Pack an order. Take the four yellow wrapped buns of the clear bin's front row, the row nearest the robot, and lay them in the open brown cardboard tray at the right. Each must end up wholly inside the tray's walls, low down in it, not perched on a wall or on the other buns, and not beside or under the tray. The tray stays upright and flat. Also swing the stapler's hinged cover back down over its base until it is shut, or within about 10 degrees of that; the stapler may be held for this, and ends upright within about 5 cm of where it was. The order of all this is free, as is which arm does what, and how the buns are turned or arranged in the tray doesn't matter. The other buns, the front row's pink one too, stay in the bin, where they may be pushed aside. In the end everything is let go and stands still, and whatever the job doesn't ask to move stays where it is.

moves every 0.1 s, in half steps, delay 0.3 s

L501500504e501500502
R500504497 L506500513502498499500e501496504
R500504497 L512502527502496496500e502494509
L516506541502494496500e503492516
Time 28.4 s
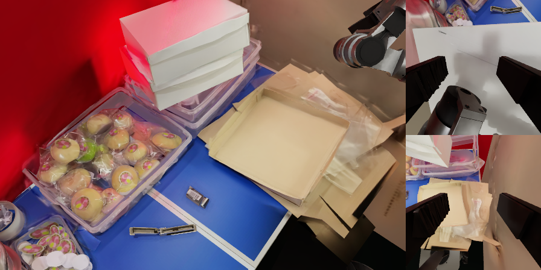C553 R599634443459584536564499577072e579611389 L458634272476596517597521516072e452623237

L522508555502492496500e504488520
L528512565503490495500e506486526
L534516579503488495500e507484531
L537520586503488495500e510480534
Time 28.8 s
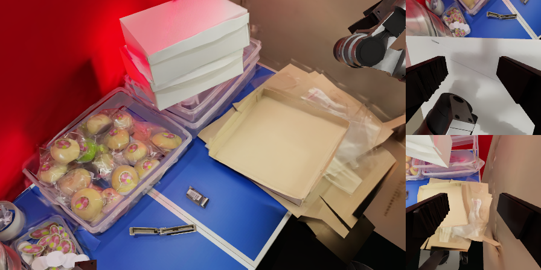C553 R599634443459584536564499577072e579611389 L462636281480596517596517520072e452621241

L540524592505486493500e511480538
L542530598505482493500e514480543
L543538602505482496500e517476546
L542542608506482498500e521476547
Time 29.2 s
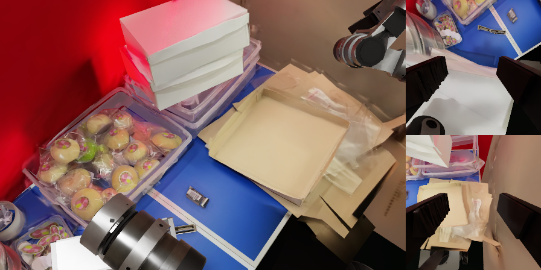C553 R599634443459584536564499577072e579611389 L471640300484597519595510531072e454618248

L538550609507480499500e524474551
L535556608510478502500e526474551
L532558608511478504500e531474553
L525564606512480505500e533472553
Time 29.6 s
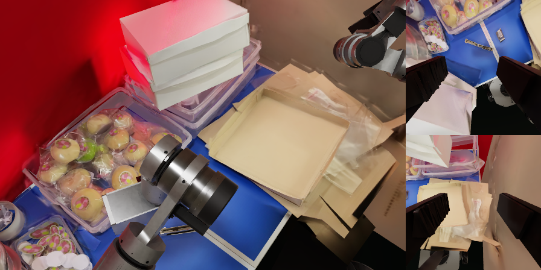C553 R599634443459584536564499577072e579611389 L480650324484596522589504546072e459613258

L520566603514482507500e536474550
L512566599515484509500e539476551
L504566596516486510500e542476551
L494564590517488512500e545478548
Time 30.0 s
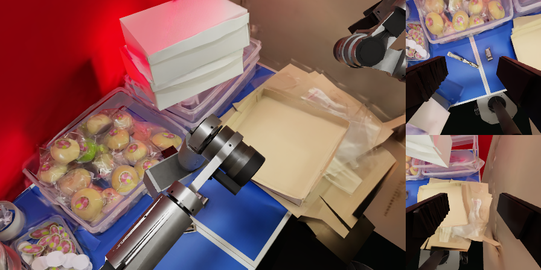C553 R599634443459584536564499577072e579611389 L487664348478593528580501561072e466608269

L488558583517490512500e545480546
L484554578516492513500e547480544
L482546572516498513500e547482541
L475540567519500513500e545484536
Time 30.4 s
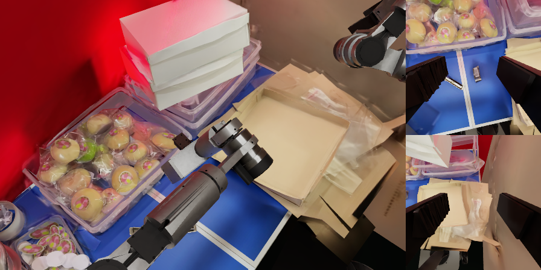C553 R599634443459584536564499577072e579611389 L487678369469587538573496568072e475603280

L474534560517502512500e544486531
L469528554513504513500e544488531
L469522547512504511500e541490528
L471516540510506510500e538490523
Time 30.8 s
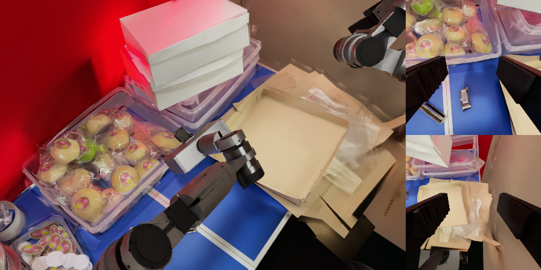C553 R599634443459584536564499577072e579611389 L483688384462578549572492569072e485600288

L470510533508508509500e535492520
L472506529505508509500e532494517
L476504525505506509500e528496515
L478502518504506507500e523496512
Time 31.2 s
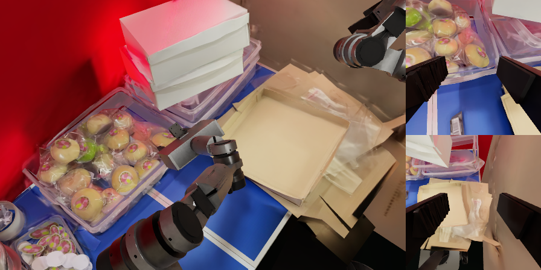C553 R599634443459584536564499577072e579611389 L478693394460572557576491565072e493599293

L480502514502506506500e520496509
L482498510e515496506
L487498506500504503500e511496504
L490496503e506496501
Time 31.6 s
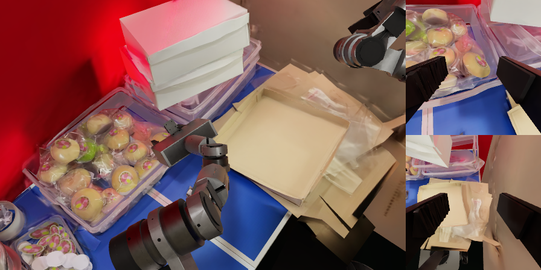C553 R599634443459584536564499577072e579611389 L474694398459568561579493561072e499598296

L493496501e500498500
hold
hold
L496498498
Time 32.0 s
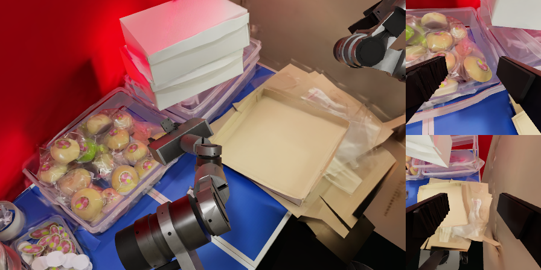C553 R599634443459584536564499577072e579611389 L472694399460567562580493559072e501598297

L496498498
hold
L498508504503496500495
L496518508504494499495
L496538517506490498500
L493554524510484497500
L493554524507488496500
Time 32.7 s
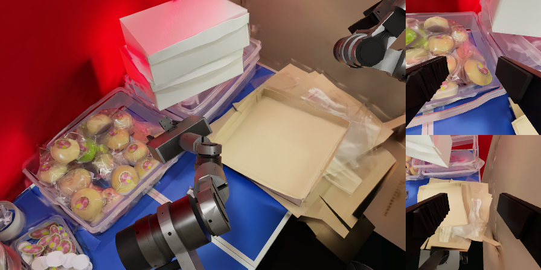C553 R599634443459584536564499577072e579611389 L471694401458566563579492561068e501601298

L496552517503496497500
L499542514
L495534512
L492520499
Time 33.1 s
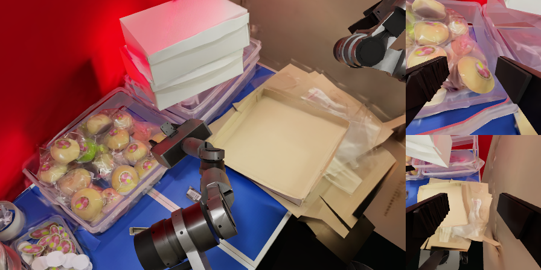C553 R599634443459584536564499577072e579611389 L470704406455563563573487567068e504613301

L487510487
L484502484
L483498483
L490498490
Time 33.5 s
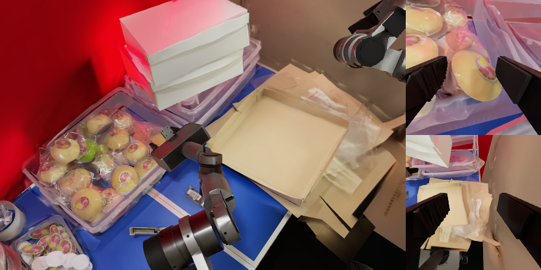C553 R599634443459584536564499577072e579611389 L469710406455563563573487567068e505619302

L496500498
L499500498
hold
hold
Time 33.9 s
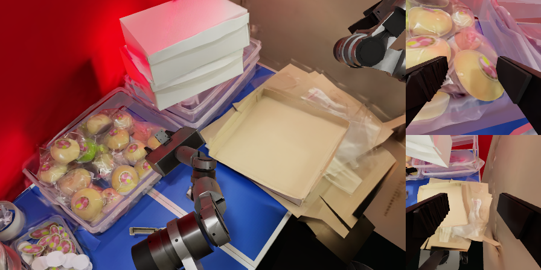C553 R599634443459584536564499577072e579611389 L466710404454563562573487567068e502617301

hold
hold
L505500503494500499495
L509500505487500497495
L514506507485500497500
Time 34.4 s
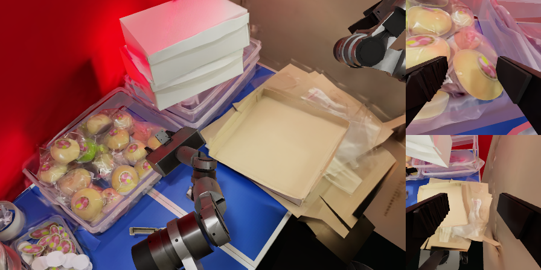C553 R599634443459584536564499577072e579611389 L466710404455564562573487567068e503617301

L515508511486500496500
L507518512493500495495
L498528510500500497495
L498520504499500498492
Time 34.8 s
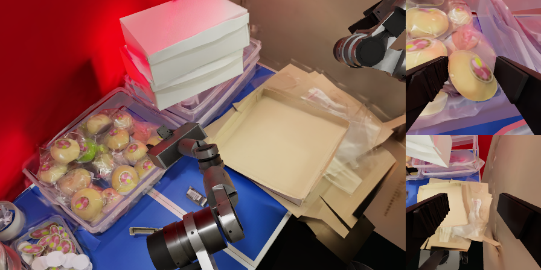C553 R599634443459584536564499577072e579611389 L468710406455570556574494567064e508620302

L500506500500500500492
L502504499502498499492
L499498498500500500492
L500500500500500500492
